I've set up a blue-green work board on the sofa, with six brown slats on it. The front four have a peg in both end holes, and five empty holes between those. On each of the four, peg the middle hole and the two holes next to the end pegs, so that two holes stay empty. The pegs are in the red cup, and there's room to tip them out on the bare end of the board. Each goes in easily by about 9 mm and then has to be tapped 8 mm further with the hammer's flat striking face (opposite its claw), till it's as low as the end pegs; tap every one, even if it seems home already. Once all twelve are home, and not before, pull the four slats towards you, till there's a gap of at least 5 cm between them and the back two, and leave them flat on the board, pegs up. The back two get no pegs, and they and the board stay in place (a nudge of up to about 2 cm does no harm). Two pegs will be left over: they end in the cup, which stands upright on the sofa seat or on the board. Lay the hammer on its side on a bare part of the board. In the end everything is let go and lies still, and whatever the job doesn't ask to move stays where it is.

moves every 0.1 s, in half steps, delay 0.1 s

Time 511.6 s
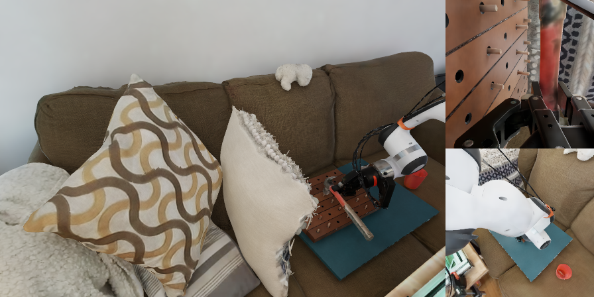C537 R619689440408526472475404491024e700563409

R489460494500498488490
R472458489500498490490
R477470486498500490490
R487486486496500491490e493466503
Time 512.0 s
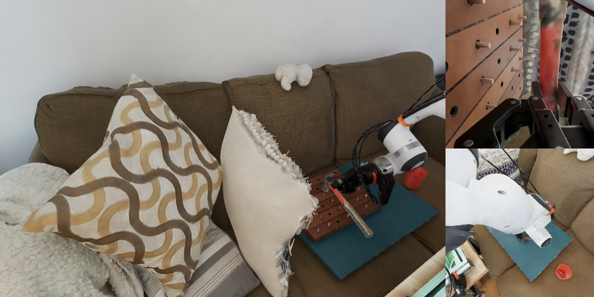C537 R616685441408528471475404489024e699561409

R510524488496502491490e494498503
R526554495496502491490
R536578497498500490490
R529574503499500494490
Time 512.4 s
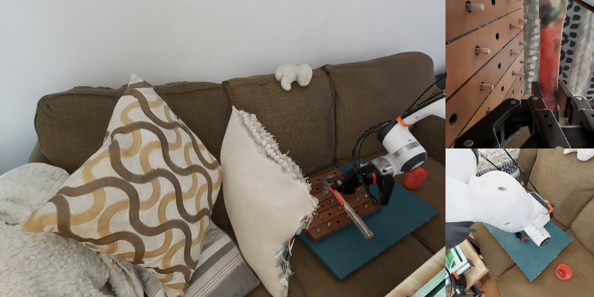C537 R619689440409528471473404490024e699562409

R511508502
R504462501501500492490
R489450498500500490490
R474438493500500490490
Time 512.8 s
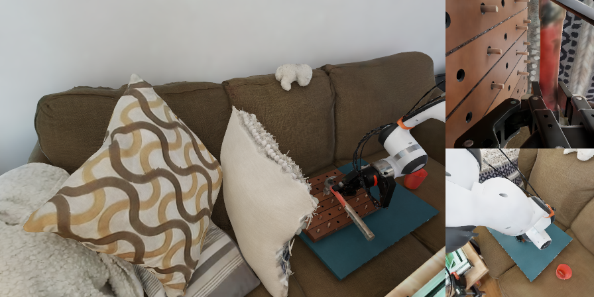C537 R618687441408527471475404490024e699561409

R470448459498500490490
R474464426498500490490
R484480412496500491490
R487486399499502492490
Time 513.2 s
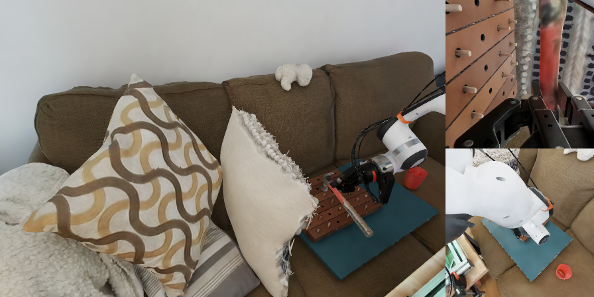C537 R614683435409528470473404490024e699556409

R489486396501502494490
R493482406501502494490
R493478406
R490476404
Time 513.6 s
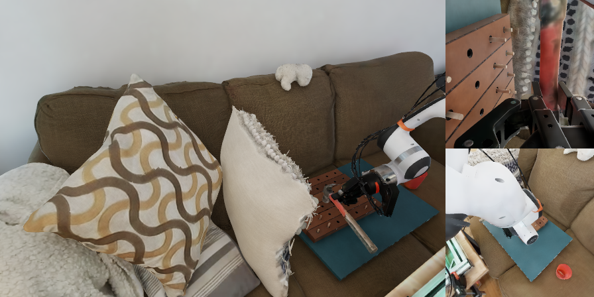C537 R611684421409528470473404492024e700554409

R490476412
R490476414
R492476424
R494476436
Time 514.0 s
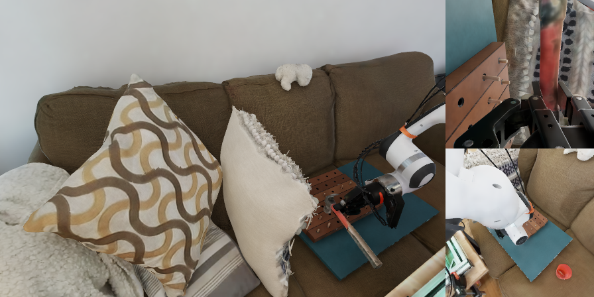C537 R609684408409528471473404492024e702553408

R496476446
R498478456
R499478464
R501484473
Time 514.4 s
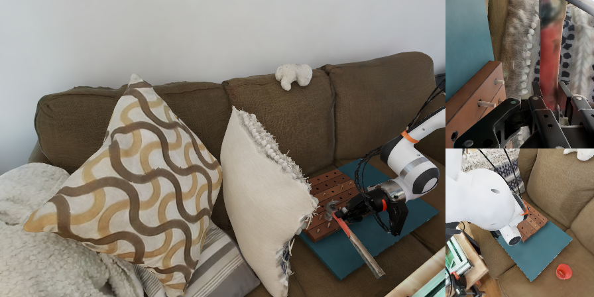C537 R608684403409529471473404492024e703553407

R501490484
R502494489
R502500491
R501504492
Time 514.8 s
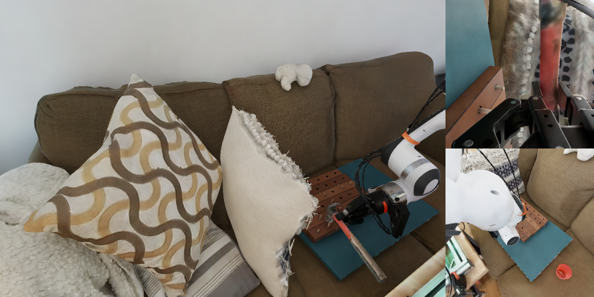C537 R608684402409529471472404492024e703553407

R501504492
R501502492
R501502492
R501500492
R501500492
R501500492
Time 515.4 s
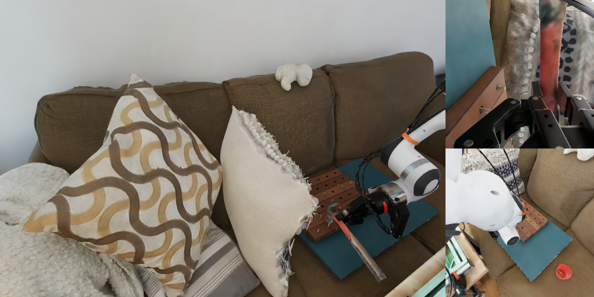C537 R609685402409530471471405491024e703553407

R499498492
R497496493
R497494494
R498494498
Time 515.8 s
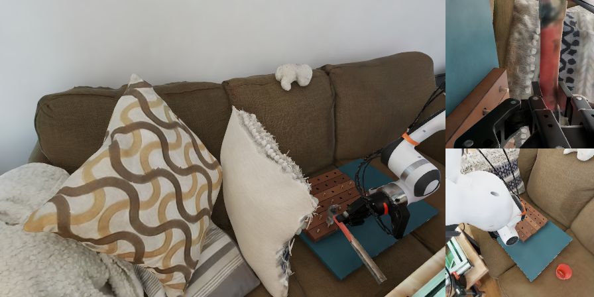C537 R608685401409531471470405491024e704553407

R500496500
hold
hold
hold
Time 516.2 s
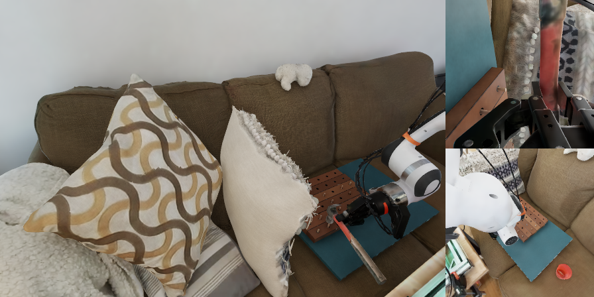C537 R608685401409531472470405491024e705553407

hold
hold
hold
hold
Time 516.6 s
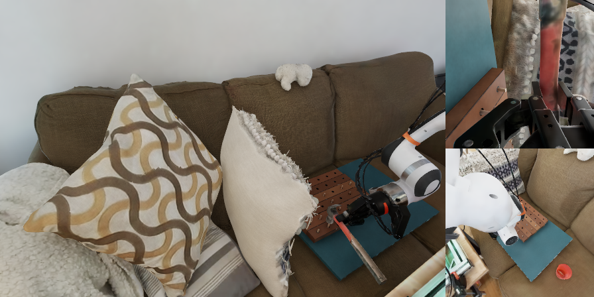C537 R608685401409531471471405490024e705553407

R511528502
R523556504
R534582508
R530580507
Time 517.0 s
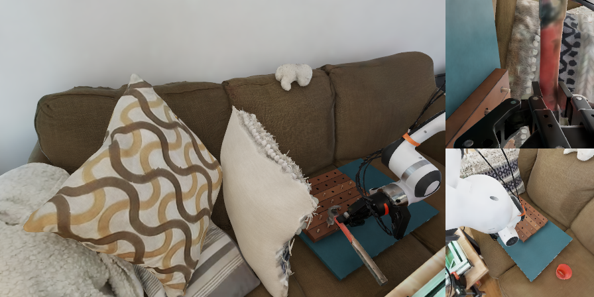C537 R611689401410531470471405490024e705555407

R515518505
R511464506
R496458503
R477458498
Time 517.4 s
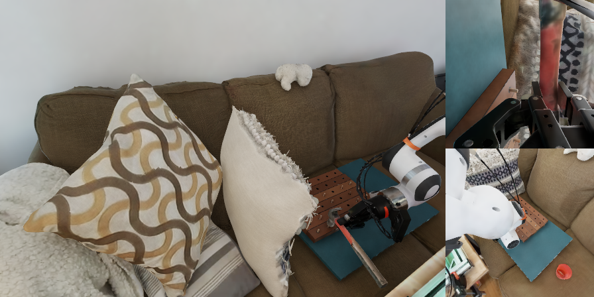C537 R610687401409530471472404489024e706556406

R479472496
R489488496
R510524500
R525556505497504496490
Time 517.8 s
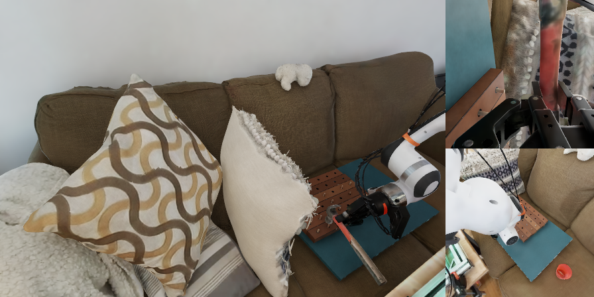C537 R609686400409530470472405489024e706555406

R532582510
R526580509
R509514504
R502462502
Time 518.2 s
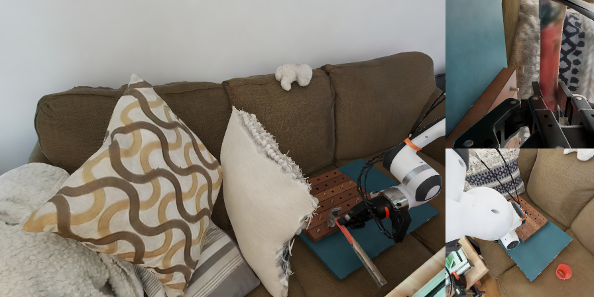C537 R611689401409529472473404490024e706557406

R487458498
R473458495
R479472498
R491488498495502495490
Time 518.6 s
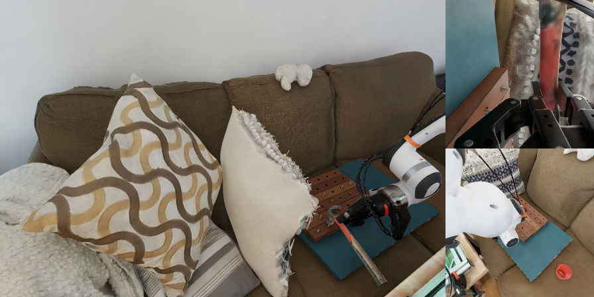C537 R608685401409529471473404488024e706555406

R513524502495502495490
R528554507495502495490
R536580510495502495490
R530580509
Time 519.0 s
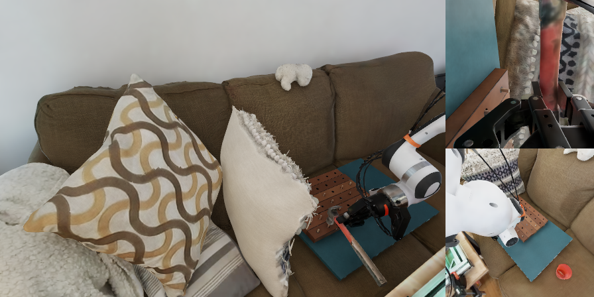C537 R611689401409531472471405489024e706556406

R511514504
R504462501
R489448498
R475438497
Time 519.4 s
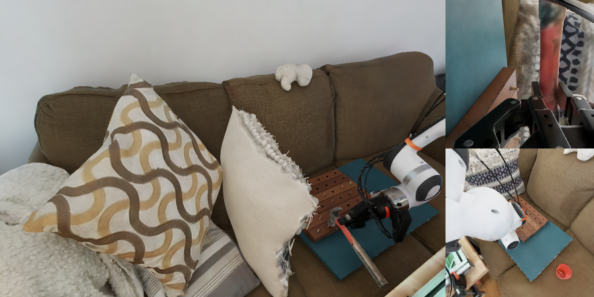C537 R611688401409529471473404489024e706556406

R468448514
R469466530497502494490
R481482530497502494490
R486492533495502495490
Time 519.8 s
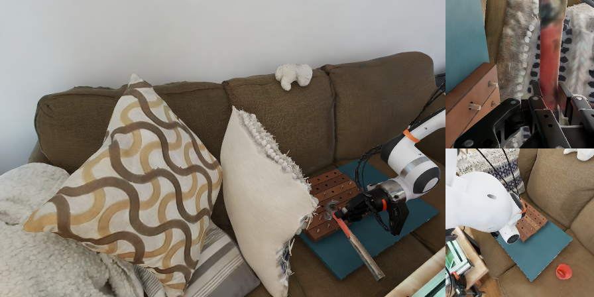C537 R606681404409530470473404488024e705552406

R486498535495502495490
R483502538495502495490
R481500538495502497490
R483500530
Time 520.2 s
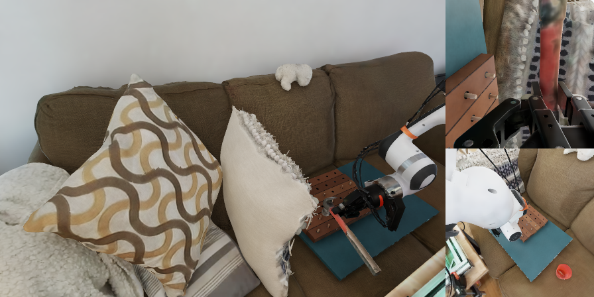C537 R605681407409530471472405488024e704551407

R488506521
R491512516
R492516514
R494522511496504499490
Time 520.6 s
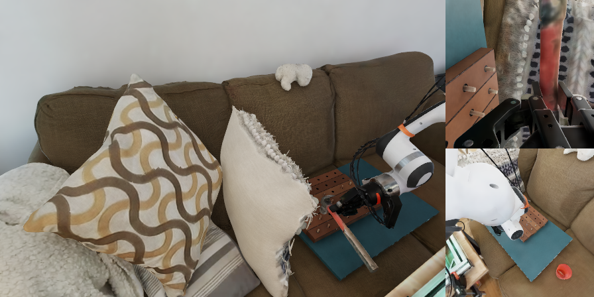C537 R604681408410531470472405488024e703552407

R494528509496504499490
R494526509496502499490
R496522509
R496518509
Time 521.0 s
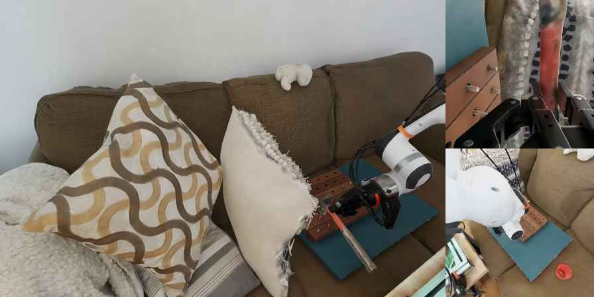C537 R604683409409530471472405489024e703553407

R497516507
R497514507
R497514507
R495512507
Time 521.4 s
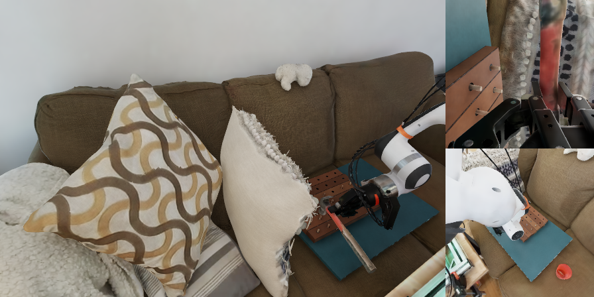C537 R604684409410531471471405488024e702553408

R495506505
R496500503
hold
R502496502
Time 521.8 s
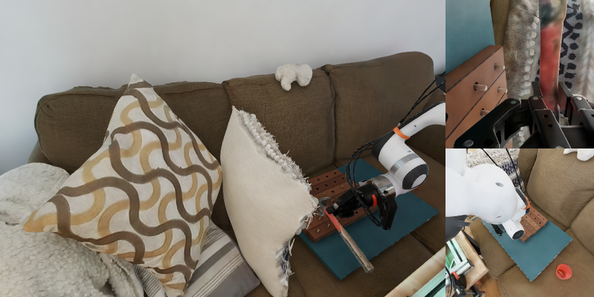C537 R603685409410531470471405490024e700554409

R504496499
R502496500
hold
hold
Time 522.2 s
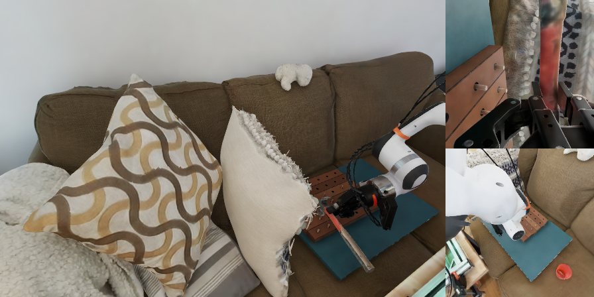C537 R604686410410531471470405490024e700556409

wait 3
R513524502
R523552504
R534578506
R529576505
R514516499
R510464498503496495490
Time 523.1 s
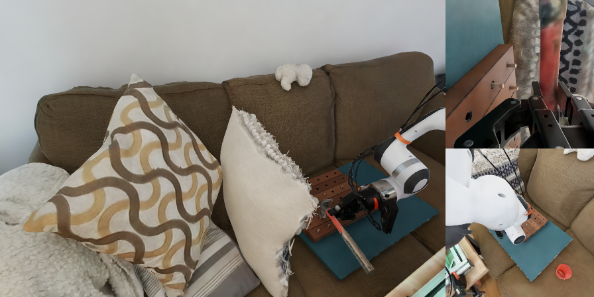C537 R606689411408527472474404493024e701557409

R493460493505496493490
R473460489505496493490
R477476488503496493490
R489492486502498491490
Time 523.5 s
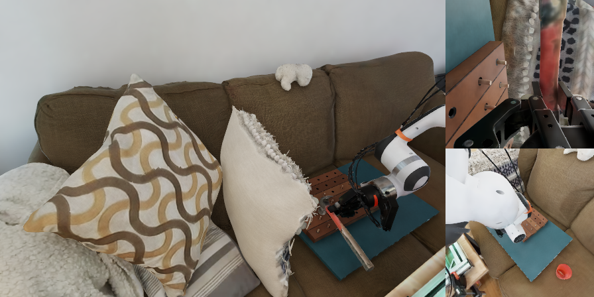C537 R603684411408527472474404491024e701556408

R510530490502498491490
R526560495502498491490
R535586500503498493490
R528584499503498495490
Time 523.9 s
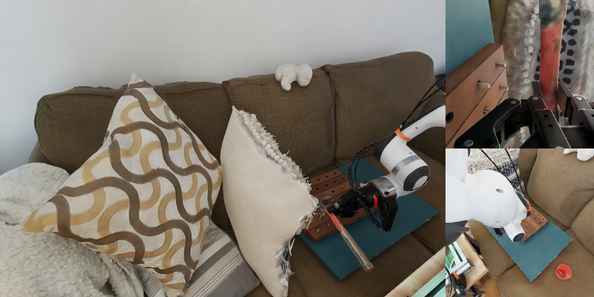C537 R606688411409530472471404492024e701556408

R511518496504496497490
R501462494505494495490
R486460490505494493490
R471460485505494493490
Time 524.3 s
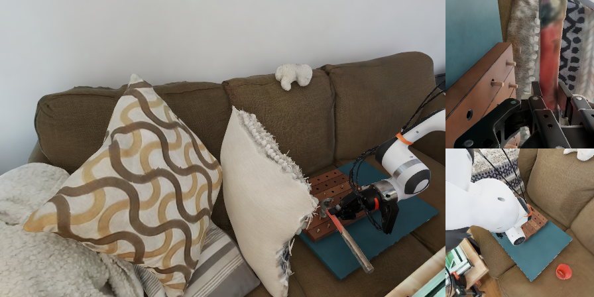C537 R605686411408527472474404492024e701557408

R479476486502494491490
R492494487502496491490
R513532492502496491490
R528562497502498491490
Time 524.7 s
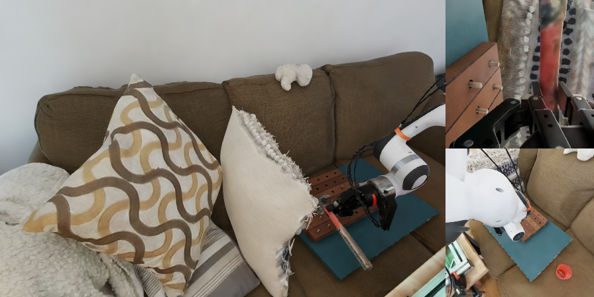C537 R603684411408528472474404492024e701556408

R536586499503498493490
R530584498503496495490
R511520496504494497490
R501462492505494495490
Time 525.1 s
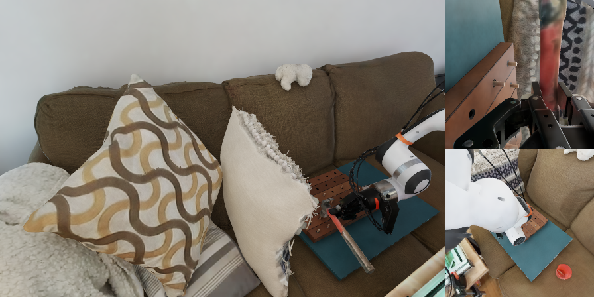C537 R607689411408527473474404493024e702557408

R486450488505494493490
R473440487505494493490
R471454505504494491490
R473472521502496491490
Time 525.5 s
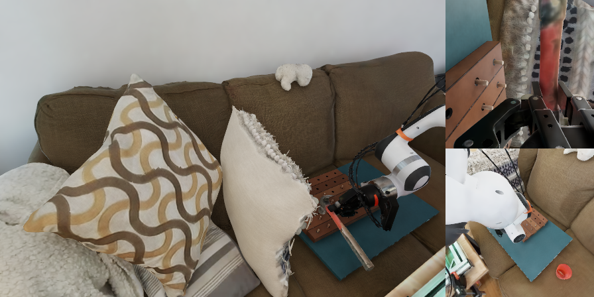C537 R603683411408527472474404492024e701555408

R486488523502496491490
R489500527502498491490
R487506529502498491490
R485506531502498491490
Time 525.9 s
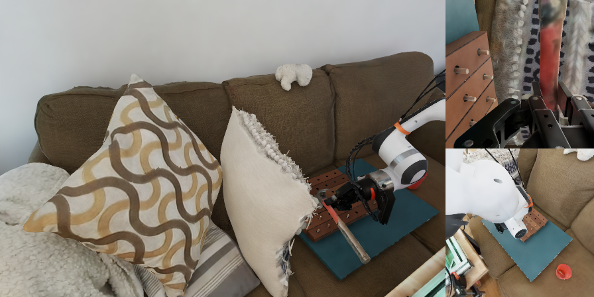C537 R601680416408528472474404492024e700552409

R483506532503496493490
R486508523503496493490
R490514514501496494490
R493518507501496494490
